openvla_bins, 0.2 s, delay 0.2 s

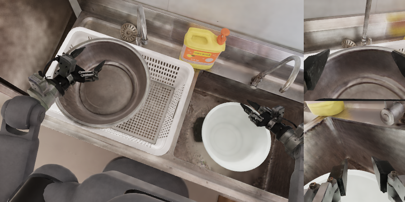R 404 11 904, -51 -60 62, 86 -37 35, 38. L -202 -164 741, 52 -68 52, 83 55 -12, 88. Camera 1078, 3 -28 -96

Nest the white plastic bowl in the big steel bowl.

132 124 147 106 127 111 108 128 128 128 128 128 128 255
